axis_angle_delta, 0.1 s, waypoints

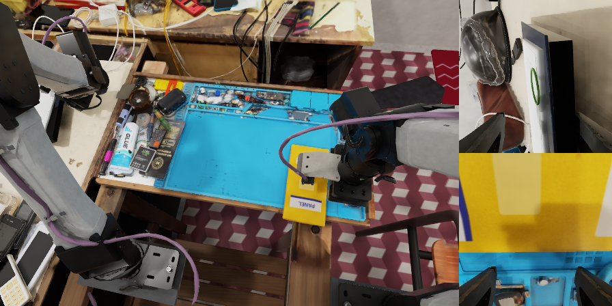R 224 -152 22, 1 0 -100, 100 -3 1, 58. L 353 582 52, -4 91 -42, 1 -42 -91, 51. Camera 39 12 558, 38 14 -91, 17 -98 -8

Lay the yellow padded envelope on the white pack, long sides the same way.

right position: 0.1 1.6 -0.4; rotation: -0.33 0.93 0.15 0.8; gripper: 5.7
left position: -0.3 -4.1 2.5; rotation: -0.64 0.39 -0.66 2.4; gripper: 5.2
